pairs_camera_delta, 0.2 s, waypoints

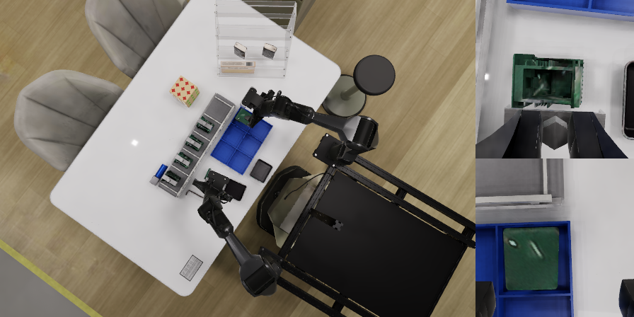R 62 -195 1048, -37 -16 91, 54 -84 7, 69. L -99 103 1063, -4 -30 95, 88 44 18, 13. Camera 1187, 0 -5 -100

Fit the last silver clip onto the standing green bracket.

R: position x=+0 y=+0 z=+0 grip=+1 | L: position x=-3 y=-1 z=-2 rotation rx=+0.5 ry=-0.4 rz=-0.4 grip=-13
